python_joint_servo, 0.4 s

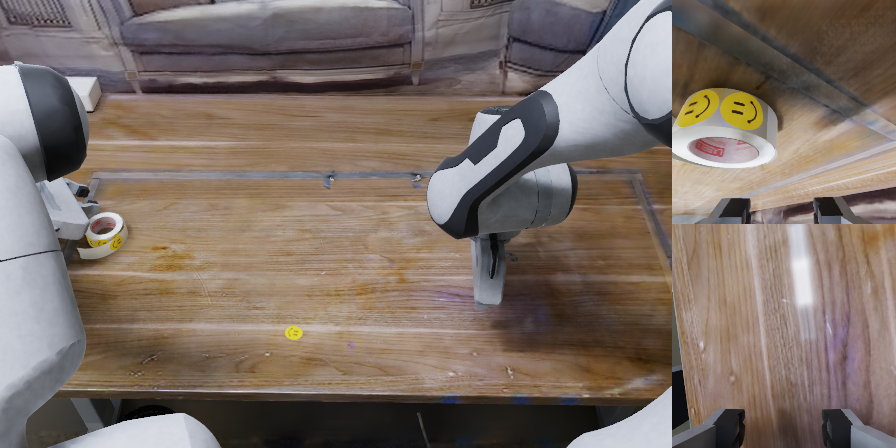R joints -12 23 19 -134 -7 139 -23, 443 -177 63, -30 1 -95, 94 -15 -29, 43. L joints 22 48 10 -95 -76 117 2, 636 473 66, 47 -65 -60, 81 58 2, 34. Camera -176 42 846, 69 0 -72, 0 -100 0
right.servo_j([-0.204, 0.406, 0.332, -2.340, -0.126, 2.422, -0.408])
right.gripper.move(0.043)
left.servo_j([0.387, 0.838, 0.168, -1.656, -1.328, 2.043, 0.041])
left.gripper.move(0.034)

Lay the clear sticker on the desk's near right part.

right.servo_j([0.035, 0.406, 0.364, -2.385, -0.161, 2.613, -0.081])
right.gripper.move(0.044)
left.servo_j([0.410, 0.710, 0.200, -1.740, -1.259, 1.968, -0.003])
